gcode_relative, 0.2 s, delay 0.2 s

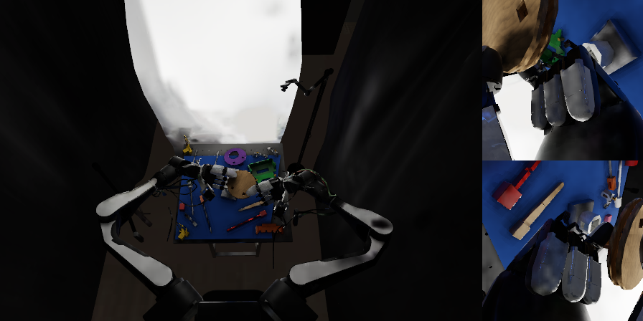R 364 -61 153, 27 96 3, -29 6 96, 28, tips 47 100 66, 49 46 72, 27 75 4, 40 74 -11, 54 71 -26. L 436 -2 171, 36 -91 17, 29 -6 -95, 15, tips 31 -95 69, 28 -55 72, 13 -73 13, 26 -76 -3, 41 -77 -15. Camera -139 -24 1206, 53 0 -85, 0 -100 0

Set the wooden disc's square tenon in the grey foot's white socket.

T1 G91 G1 X-1.5 Y0.5 Z0.1 A0.1 B0.0 C0.2 S0.0
T1 M100 (thumb) 0.2 -6.5 -1.6
T1 M100 (index) -0.3 5.9 -1.9
T2 G91 G1 X0.0 Y0.0 Z0.0 A0.0 B0.0 C0.0 S0.0
